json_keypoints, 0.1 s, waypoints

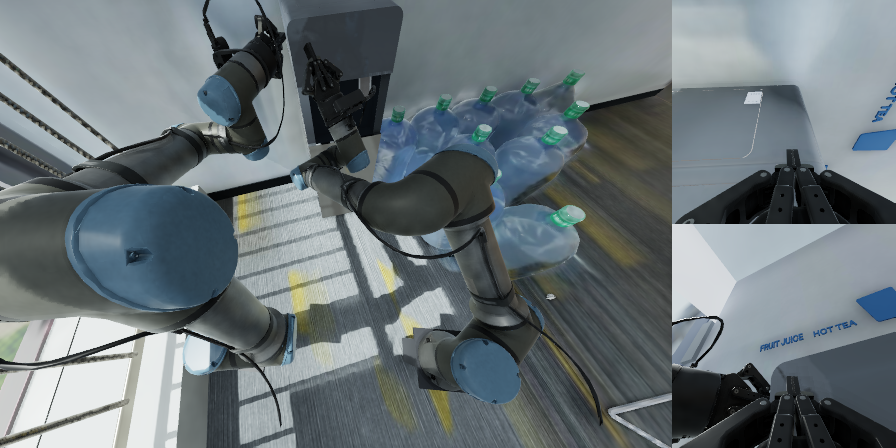R 658 111 852, 47 44 76, 69 -72 -1, 0. L 728 197 857, 98 -19 4, -4 -2 100, 0. Camera 53 -8 1061, 48 7 -87, 7 -100 -4
{"right": {"points": [601.4, 57.5, 760.1, 650.9, 117.9, 851.8, 664.8, 103.5, 851.6]}, "left": {"points": [609.9, 219.8, 851.6, 727.1, 196.5, 866.8, 728.0, 196.8, 846.3]}}

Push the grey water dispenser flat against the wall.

{"right": {"points": [604.4, 58.3, 759.7, 653.8, 118.7, 851.4, 667.7, 104.3, 851.2]}, "left": {"points": [611.0, 218.2, 851.2, 728.1, 194.8, 866.8, 729.1, 195.1, 846.7]}}
